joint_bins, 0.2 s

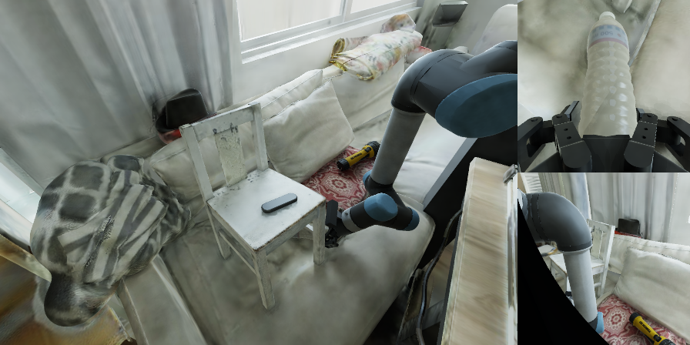R joints -139 34 58 -209 -105 17, 351 407 54, 49 9 -87, 34 -94 9, 57. Camera 228 880 825, 48 -54 -69, -79 -61 -6

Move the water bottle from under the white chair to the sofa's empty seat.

128 128 127 128 128 128 50
